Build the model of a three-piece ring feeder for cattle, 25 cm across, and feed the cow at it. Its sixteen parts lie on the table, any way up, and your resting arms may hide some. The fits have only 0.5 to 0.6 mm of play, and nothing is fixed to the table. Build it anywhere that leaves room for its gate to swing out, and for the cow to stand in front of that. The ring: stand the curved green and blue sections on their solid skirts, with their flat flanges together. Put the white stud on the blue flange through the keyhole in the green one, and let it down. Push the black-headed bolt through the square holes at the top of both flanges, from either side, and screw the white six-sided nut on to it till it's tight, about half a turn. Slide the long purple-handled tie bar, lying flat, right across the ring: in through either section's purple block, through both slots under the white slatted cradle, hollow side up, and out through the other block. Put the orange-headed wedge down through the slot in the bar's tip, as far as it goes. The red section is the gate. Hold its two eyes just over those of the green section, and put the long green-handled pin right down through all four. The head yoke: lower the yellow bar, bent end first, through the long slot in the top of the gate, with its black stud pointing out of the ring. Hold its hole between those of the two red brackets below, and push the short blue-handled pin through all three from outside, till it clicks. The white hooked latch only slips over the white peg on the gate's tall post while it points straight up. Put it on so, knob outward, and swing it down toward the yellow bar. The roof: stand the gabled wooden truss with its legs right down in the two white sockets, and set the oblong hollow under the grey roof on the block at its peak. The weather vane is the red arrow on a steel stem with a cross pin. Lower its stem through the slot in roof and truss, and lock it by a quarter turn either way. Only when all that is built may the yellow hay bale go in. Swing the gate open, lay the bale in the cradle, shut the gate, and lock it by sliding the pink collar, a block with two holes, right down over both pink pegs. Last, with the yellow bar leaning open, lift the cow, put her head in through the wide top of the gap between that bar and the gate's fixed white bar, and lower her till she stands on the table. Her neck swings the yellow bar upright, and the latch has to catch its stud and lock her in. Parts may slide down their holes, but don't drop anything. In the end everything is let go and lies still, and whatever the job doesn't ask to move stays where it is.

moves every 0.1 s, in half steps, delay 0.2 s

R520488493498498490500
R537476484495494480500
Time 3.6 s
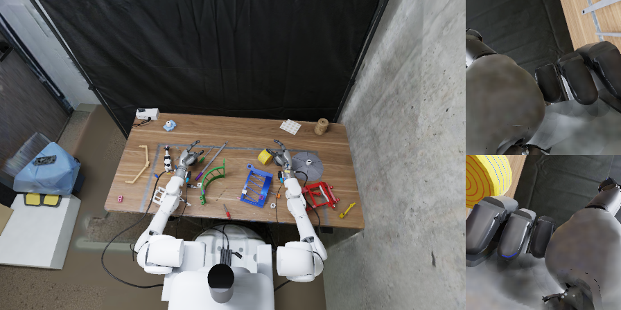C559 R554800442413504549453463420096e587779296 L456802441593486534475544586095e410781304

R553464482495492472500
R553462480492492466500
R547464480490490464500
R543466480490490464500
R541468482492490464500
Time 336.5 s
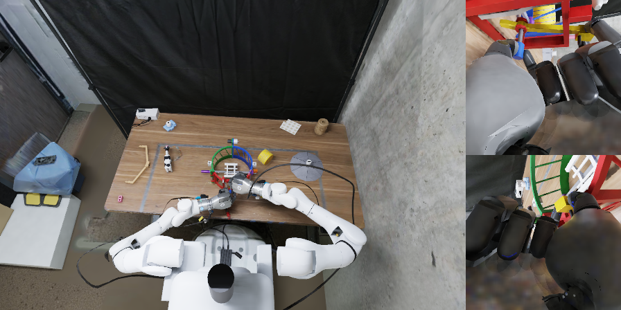C559 R505804394493549587597524495016e614750302 L496826385527542586590458492010e391769293

R496498498 L498502494499504486493
R496498498 L498502496499502488493
R496498498 L500502498498500492493
R496498498
L504498500
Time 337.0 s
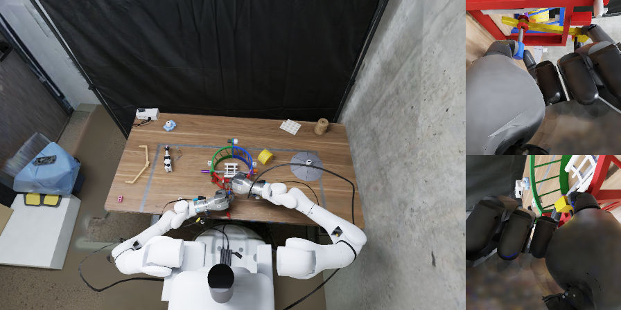C559 R505804394492549587597524495016e614750302 L495827383534540585585449490010e393771292

L504498500
L504498500
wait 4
L506500496500496502493
L510500494500492504493
L510498492
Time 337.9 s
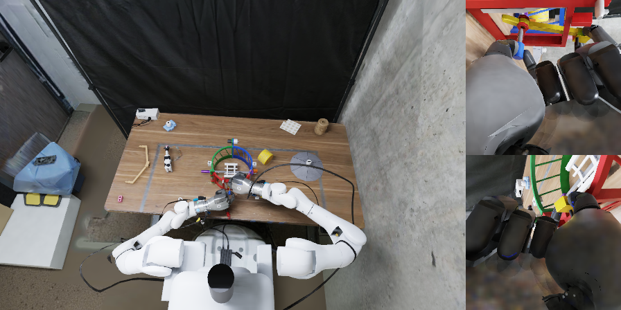C559 R505804394492549587597524495016e613750303 L496827384532540586585449492010e393771292

L504500492
L500500498
hold
hold
hold
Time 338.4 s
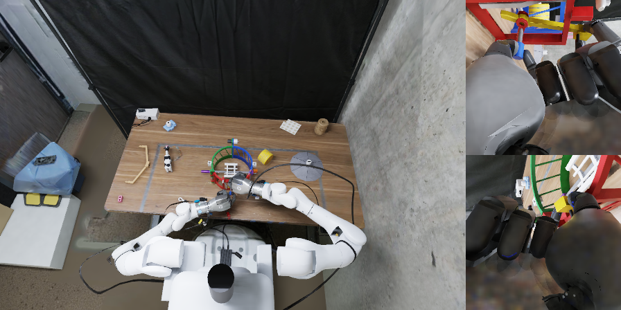C559 R505804394492549587597524495016e613750303 L497826383530541586586449494010e393771291

hold
L498502506502502504493
L498502510502502508493
L499500514
L501496514
L503496516
L503498516
L500500510
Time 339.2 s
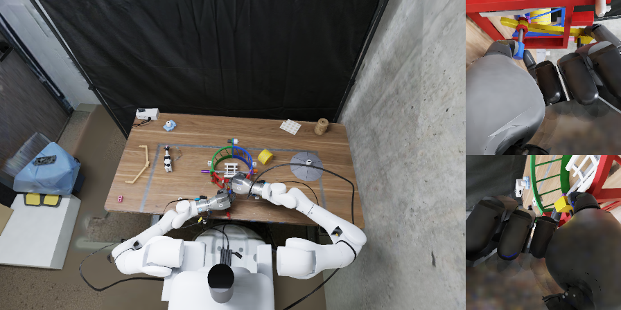C559 R505804394492549587597524495016e613750303 L497827385530541586588453492010e393771292

L500500506
hold
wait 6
L500500506
L500500510500498500493
L501500512
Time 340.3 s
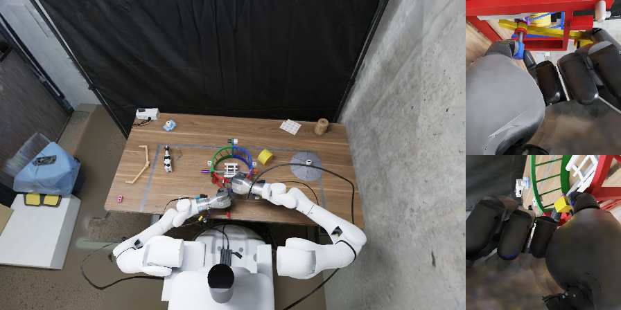C559 R505804394492549587597524496016e613750303 L497826387530541586588452492010e393772294

L499500516500496502493
L499500518
L499500514500498504493
L499500514
L499500514500498502493
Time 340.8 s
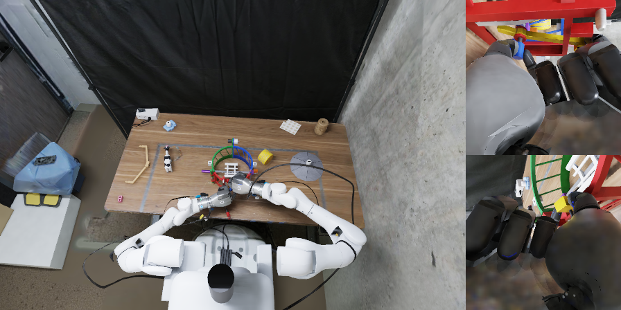C559 R505804394492549587597524495016e613750303 L498826389528541587588453494010e394772295

L498500510
L498500506
L498500504
L498500504
L498500504
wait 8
L498500502500498502530
L498500502500498502530
L498498502502500500520
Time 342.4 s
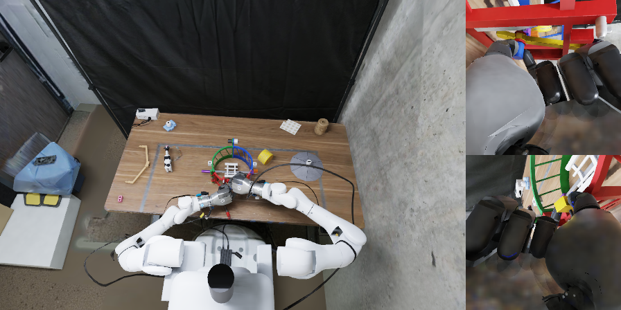C559 R505804394492549587597524495016e613750303 L498827391526542587589454495014e395772296

R504502504 L502498496
R504502504
R504502504
R504500504
hold
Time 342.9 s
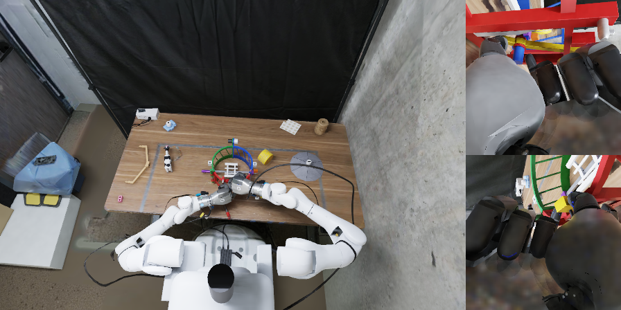C559 R505804394492549587597524496016e614750302 L497826392526541587589454495034e395772296

hold
R508502502500502506490
R512504501501500514490
R514506499501500514490
R514506499501500514490
R514506499501500516490
R510506500500500510490
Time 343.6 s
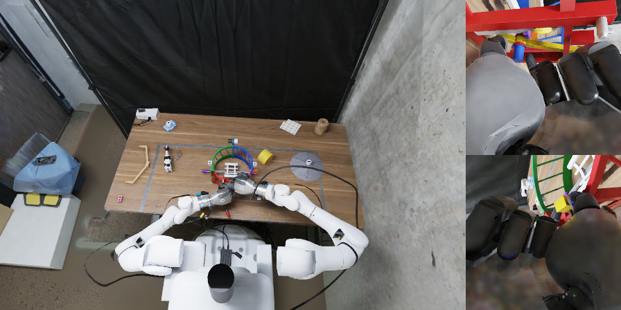C559 R507804394487547587594533496016e615750299 L497826392526541587589454495034e395772296

R504504500
hold
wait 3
R500500500500500500516
R500500500500500500516
R500500500500500500512
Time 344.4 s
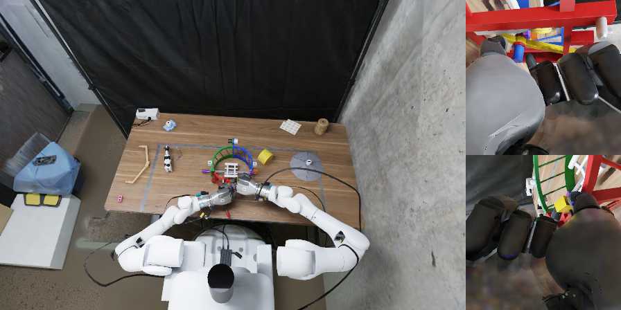C559 R508805394485546587593538496016e615750297 L497826392526541587589454495034e395772295

hold
hold
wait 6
L499502470
L497502440
L467494445494492496500
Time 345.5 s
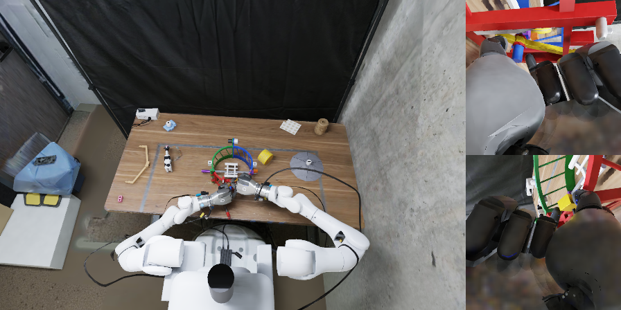C559 R508805394485546587593538496027e615750297 L498826390527540588589454494034e393771294

L441482469490484492500
L437480487494484494500
L440486501492484494500
L435486515490480490500
L437484521492480492500
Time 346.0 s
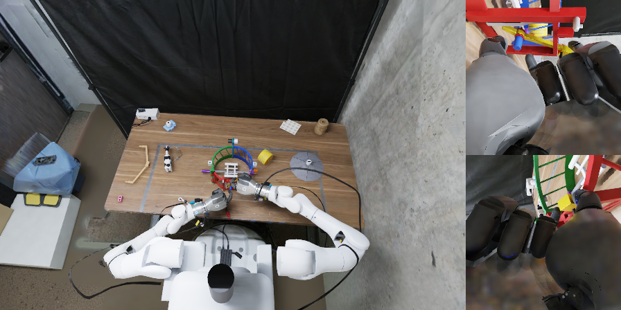C559 R508805394485546587593538496027e615750297 L488822383520545587585448507034e387766286

L435490519490478490500
L431492521487474487500
L445496517492480492500
L447498516492480492500
L437496521487474487500
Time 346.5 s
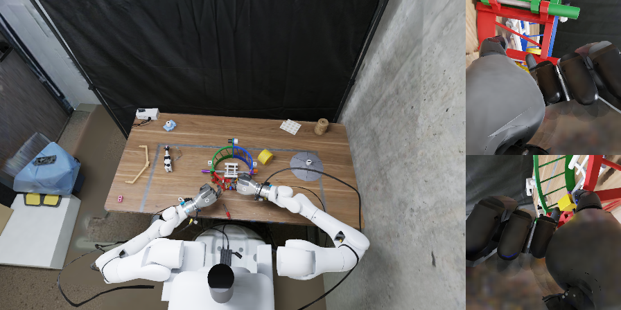C559 R508805394485546587593538496027e615750297 L472819388508551586577442527034e383761281

L453498516492482490500
L457500514492482492500e492488494
L443500521487474487500e492486492
L433498523485470485500
L435498521485470485500
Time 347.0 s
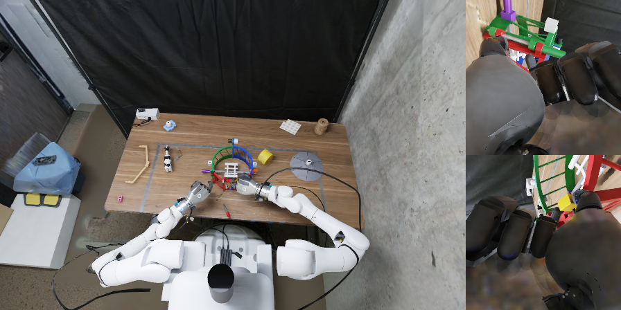C559 R508805394485546587593538496027e615750297 L460818393498559581562437547034e382759278

L437496521487470485500
L439496521487470485500
L439496521485470485500
L441494521485470485500
L441494523487468483500
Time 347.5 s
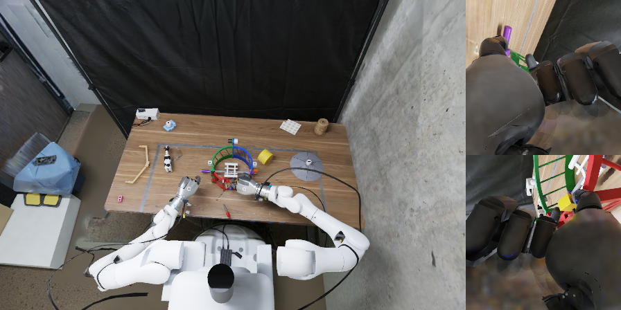C559 R508805394485546587593538496027e615750297 L444818398486570570537438569034e382758275

L441494523487468483500
L441494523487470483500
L443490523487470485500
L441490523487468485500
L443490525487468483500
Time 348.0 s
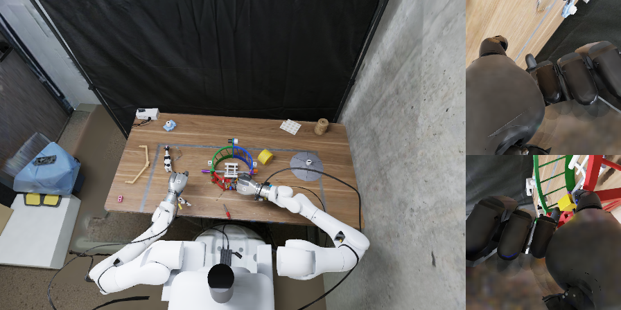C559 R508805394485546587593538496027e615750297 L429817403480581555507445583034e383759273

L441488527487470483500
L441486529489470482500
L439484531489468482500
L439486531487468483500
L439482533489470482500
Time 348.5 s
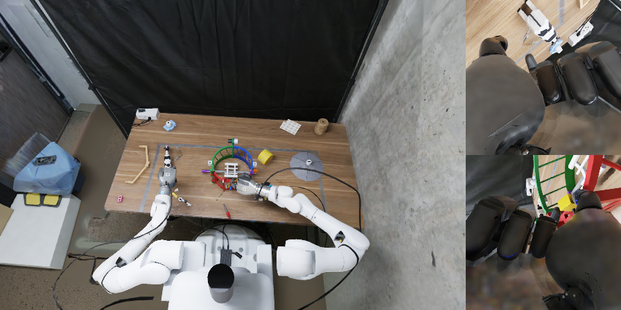C559 R508805394485546587593538496027e615750297 L414817408480590538475458587034e385762274

L437482533489470484500
L431484533489468484500
L432484535489468482500
L430484535489468482500
L428484535489468484500
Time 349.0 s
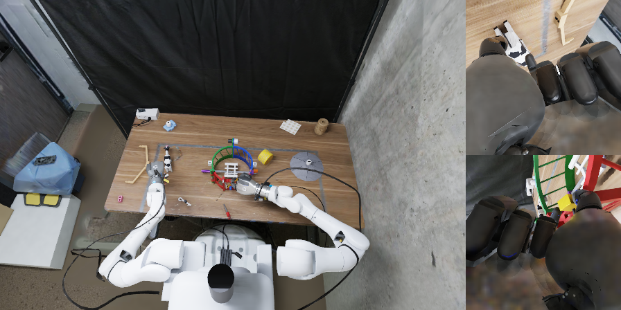C559 R508805394485546587593538496027e615750297 L399817413486597521447475581034e387766282

L453484528496480490500
L455488528496482490500
L443498525489476486500e498490552
L447494524492480490500e496488544
L447490530494484492500
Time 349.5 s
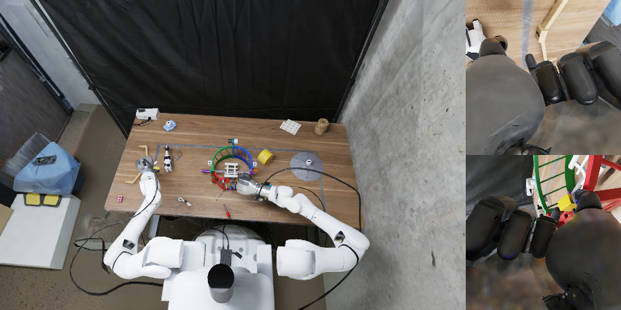C559 R508805394485546587593538496027e615750297 L385817418495599509428490569034e388766292

L439502529491480488500
L439502527494480490500
L447508526494482490500
L453518522494484490500
L459518522496486492500
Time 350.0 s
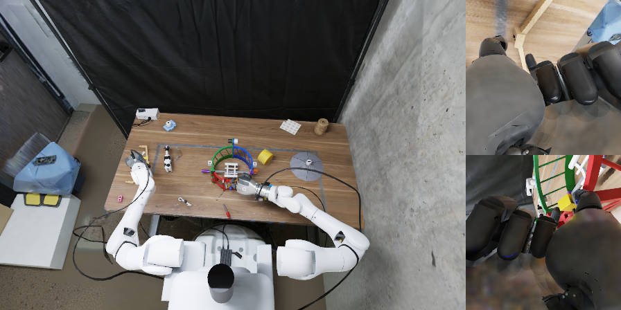C559 R508805394485546587593538496027e615750297 L372818424502600502418500557034e389765303

L467512520496490494500
L481516513498494496500
L490516508
L498520504
L498518502
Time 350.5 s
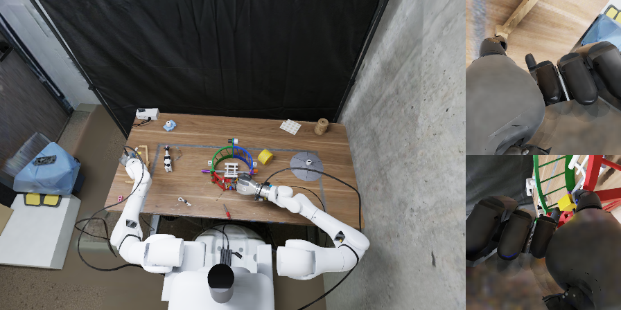C559 R508805394485546587593538496027e615750297 L364823427506600500414505550034e391765309

L498516502
L500516502
L500516502498498498500
L500512502
L500506504
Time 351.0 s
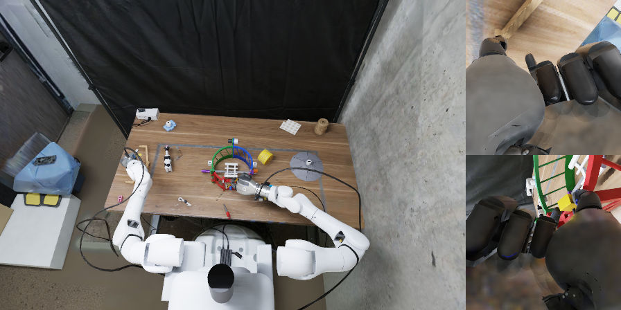C559 R508805394485546587593538496027e615750297 L364827427506600499414506550034e393766310

hold
hold
hold
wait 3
R503490482
R505482468
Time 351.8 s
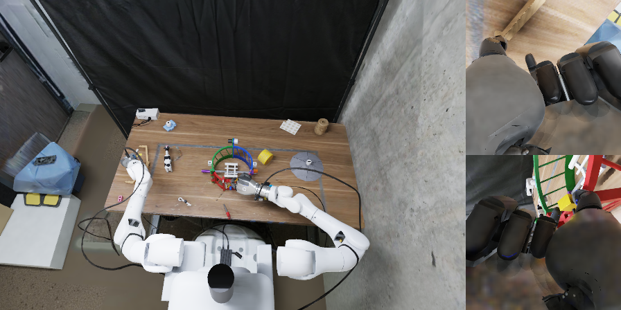C559 R508805394485546587593538496027e616749297 L364827427507600499413506549034e393766311

R505482468
R505486476
R505488480
R503488482
R501490484e503496484
